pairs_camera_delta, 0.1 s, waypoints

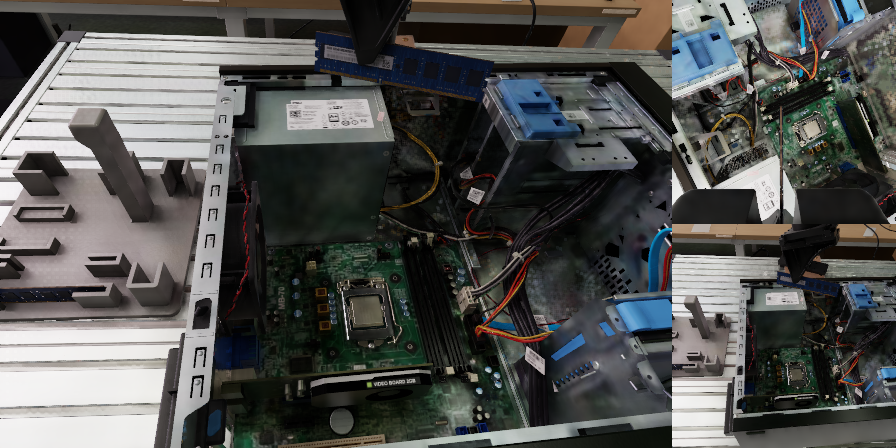R 22 -134 299, 23 79 56, -30 61 -73, 1. Camera 388, 5 -61 -79

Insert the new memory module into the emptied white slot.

position x=+15 y=+12 z=-9 rotation rx=+0.2 ry=+11.3 rz=+11.6 grip=-1
